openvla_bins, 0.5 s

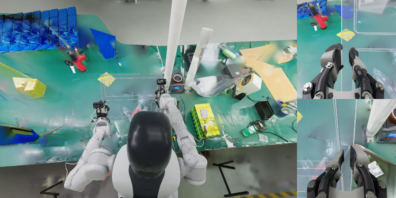R 87 -75 1201, -18 -43 88, 98 -5 18, 12. L -349 25 1144, -14 -81 57, 99 -6 16, 13. Camera 1330, -1 -41 -91

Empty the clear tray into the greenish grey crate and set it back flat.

81 133 161 83 138 112 0 86 149 156 83 137 113 0
